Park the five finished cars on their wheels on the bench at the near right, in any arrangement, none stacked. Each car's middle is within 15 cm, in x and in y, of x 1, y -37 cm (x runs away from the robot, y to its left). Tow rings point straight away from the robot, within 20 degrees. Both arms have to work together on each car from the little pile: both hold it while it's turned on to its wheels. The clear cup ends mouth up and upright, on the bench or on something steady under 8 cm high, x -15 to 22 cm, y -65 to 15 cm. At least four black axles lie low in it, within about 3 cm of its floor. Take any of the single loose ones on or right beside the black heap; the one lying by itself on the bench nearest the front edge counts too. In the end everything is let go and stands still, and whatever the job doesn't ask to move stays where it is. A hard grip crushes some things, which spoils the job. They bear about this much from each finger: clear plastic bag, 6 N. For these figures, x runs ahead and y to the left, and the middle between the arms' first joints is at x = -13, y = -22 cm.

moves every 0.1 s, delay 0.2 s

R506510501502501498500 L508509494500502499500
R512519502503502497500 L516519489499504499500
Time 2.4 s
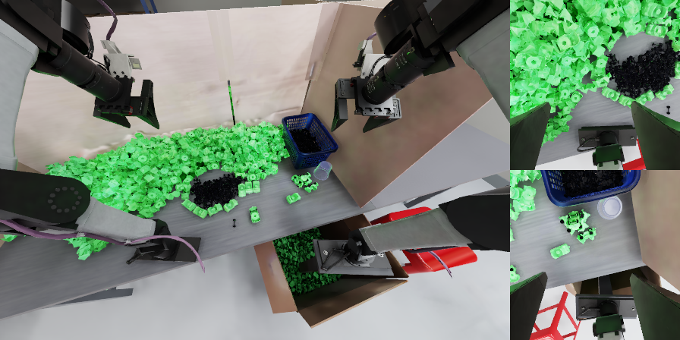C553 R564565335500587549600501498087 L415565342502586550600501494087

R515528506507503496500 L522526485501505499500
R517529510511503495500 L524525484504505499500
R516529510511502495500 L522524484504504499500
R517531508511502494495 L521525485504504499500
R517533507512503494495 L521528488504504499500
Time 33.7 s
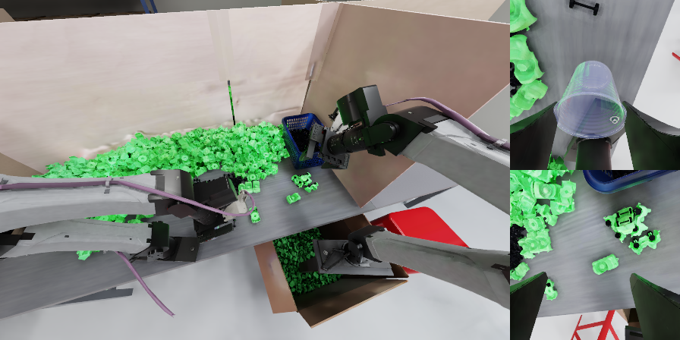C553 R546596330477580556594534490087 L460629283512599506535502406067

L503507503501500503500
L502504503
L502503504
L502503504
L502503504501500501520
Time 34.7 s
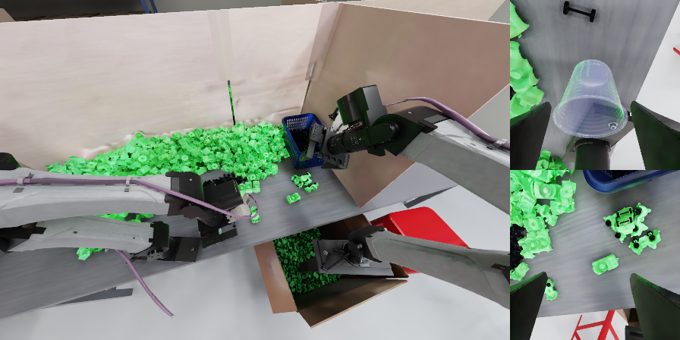C553 R546596330477580556594534490087 L461632283508600505535502406086

L502501504
L502501504
L503501504
L503501504
L508488505502500498500
L513475506502501495500
L520468507501505495495
L526467507500509494495
L535483508500515493495
L542499509499521493495
L536505507499519495495
L531510506499517495495
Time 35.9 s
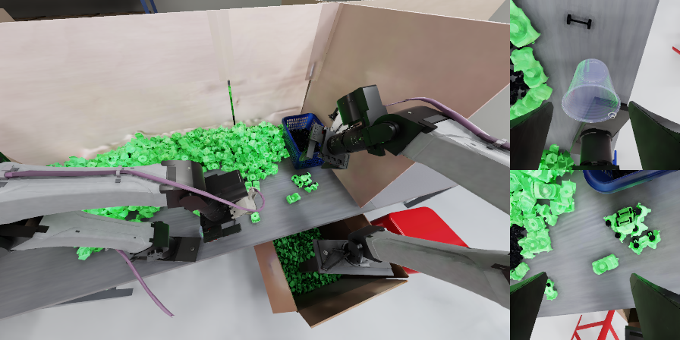C553 R546596330477580556594534490087 L467625284511599503528500404080

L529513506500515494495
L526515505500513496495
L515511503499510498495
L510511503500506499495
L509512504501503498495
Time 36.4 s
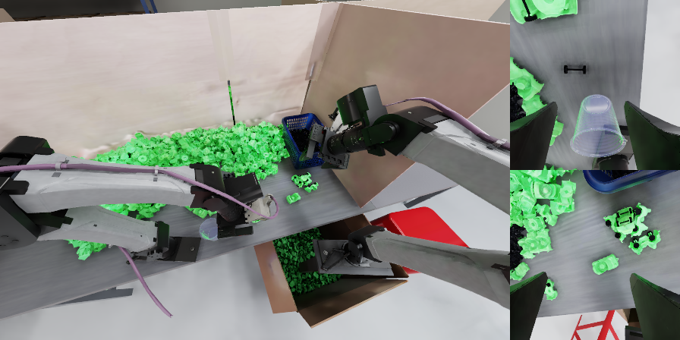C553 R546596330477580556594534490087 L477630286516599500511498401072

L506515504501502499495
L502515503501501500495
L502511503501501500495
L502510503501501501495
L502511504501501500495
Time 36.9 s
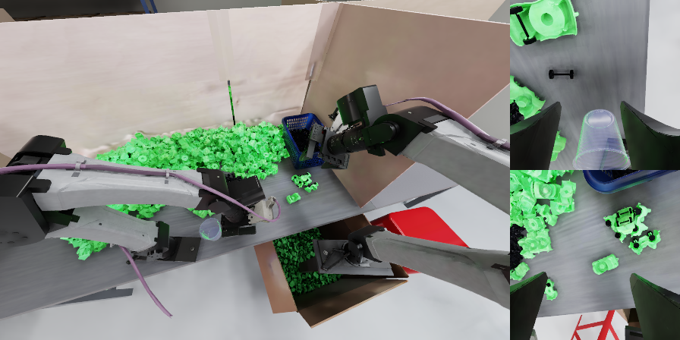C553 R546596330477580556594534490087 L480634287519598501508499400063

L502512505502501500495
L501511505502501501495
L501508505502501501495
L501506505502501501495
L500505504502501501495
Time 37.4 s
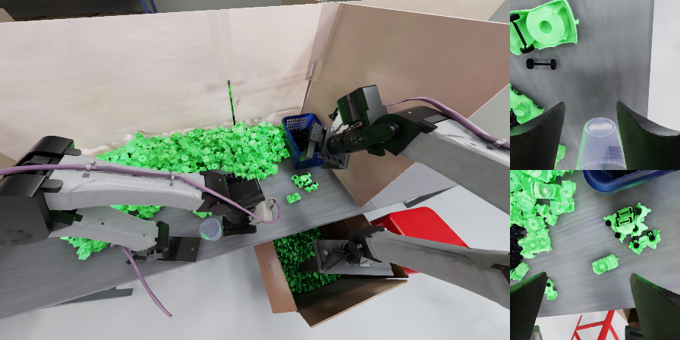C553 R546596330477580556594534490087 L481637287520598501508499400054

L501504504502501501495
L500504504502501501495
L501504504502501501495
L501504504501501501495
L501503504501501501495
